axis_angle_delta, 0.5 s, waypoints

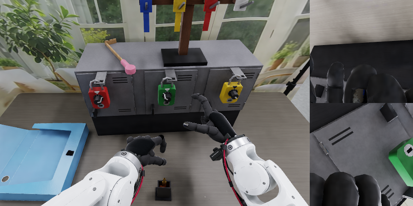R 481 -130 244, 32 90 -30, -95 29 -14, 94, tips -82 -97 194, -68 -212 194, -16 -120 109, -5 -119 103, 9 -115 89. L 382 -36 172, -7 -66 -75, 99 3 -11, 28, tips -35 155 178, -19 179 175, -9 140 101, 4 137 77, 16 137 66. Camera 78 -9 697, 73 0 -69, 0 -100 0

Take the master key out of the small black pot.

left position: -7.1 -2.3 -2.6; rotation: 0.98 -0.14 -0.12 34.2; gripper: 2.2; thumb: 0.2 0.2 -0.1; index: 0.2 -0.3 -0.1
